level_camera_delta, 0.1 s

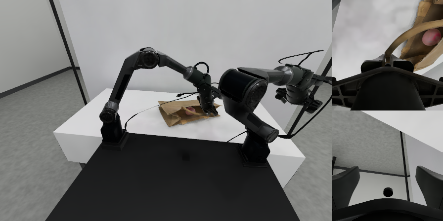R 549 308 531, 63 70 35, -45 -4 89, 87. L 223 428 663, 27 89 37, -47 -21 86, 10. Camera 577, 0 53 85, 100 0 0

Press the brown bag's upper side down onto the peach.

R499502498498499501501 L531495477501526498490
